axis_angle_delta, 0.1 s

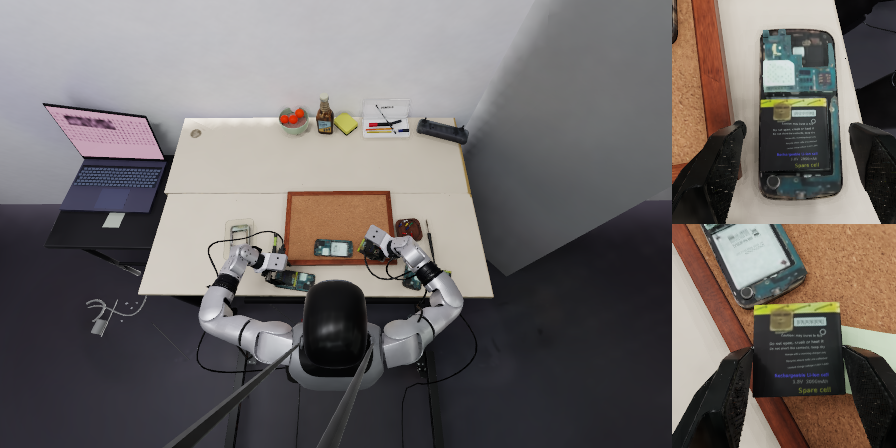R 320 -105 61, 29 56 -78, 88 -48 -2, 51. L 232 174 50, -12 -62 -77, -99 16 2, 60. Camera -46 -2 1002, 44 1 -90, 1 -100 -1

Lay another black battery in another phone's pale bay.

right position: 0.4 3.4 -0.1; rotation: 0.00 -0.07 1.00 8.6; gripper: 1.1
left gripper: 5.9
